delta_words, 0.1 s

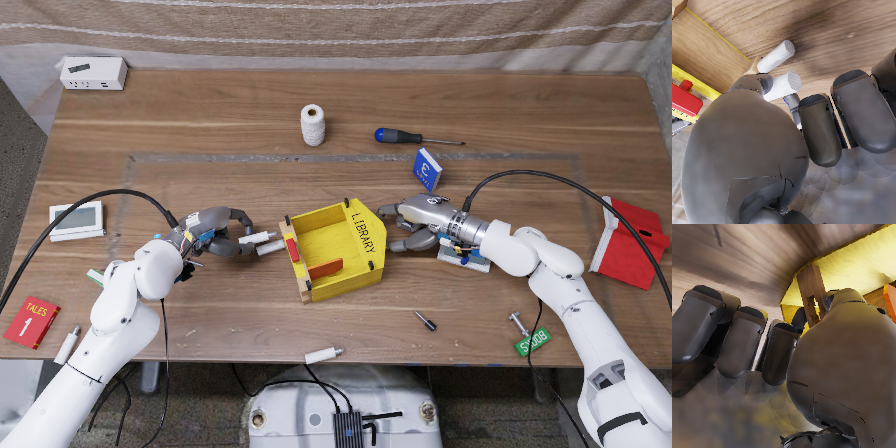R 93 994 438, -67 71 -21, 29 0 -96, 20, tips -34 -151 231, -31 -177 231, -14 -149 134, 6 -152 126, 27 -156 120. L -172 959 417, 54 84 -5, -32 26 91, 15, tips -37 154 229, -39 177 229, -9 137 133, 10 139 129, 36 142 125. Camera 1037, 0 90 43, 100 0 0

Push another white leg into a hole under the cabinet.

R right 0 close 20t500500500i500501500 L right 3 down 2 tipaway 0 close 15t500500500i500500500m500500500l500500500
